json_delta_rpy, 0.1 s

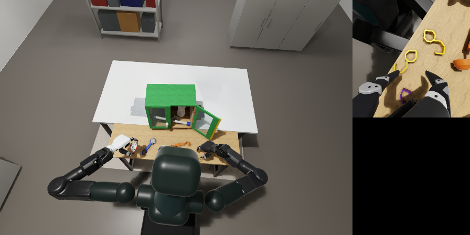R 320 -174 63, -20 29 -94, 83 56 -1, 45, tips 21 64 204, 17 127 203, 3 69 135, -20 76 137, -43 84 138. L 287 258 188, 4 -66 -75, 95 -21 24, 73, tips 3 67 186, 8 161 179, 20 97 133, 42 104 129, 65 111 125. Camera -82 -16 1277, 49 2 -87, 9 -100 2

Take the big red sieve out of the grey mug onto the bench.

{"right": {"grip": 0.54, "thumb": {"thumb_x": 0.1, "thumb_y": -0.9, "thumb_z": 0.0}}, "left": {"position": {"x": 2.0, "y": 6.1, "z": -8.0}, "rotation": {"roll": 4.0, "pitch": -0.9, "yaw": -0.8}, "grip": 0.31}}
